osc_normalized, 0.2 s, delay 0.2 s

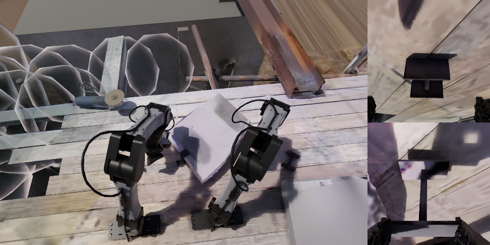R 222 -329 91, -22 23 -95, -67 -74 -3, 55. L 266 109 77, -24 44 -87, -88 -48 0, 84. Camera -111 -38 932, 52 -4 -85, -10 -99 -2

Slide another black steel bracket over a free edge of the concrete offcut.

[0.022, 0.026, -0.003, -0.005, 0.001, -0.003, 0.69, 0.000, 0.000, 0.000, 0.000, 0.000, 0.000, -0.79]
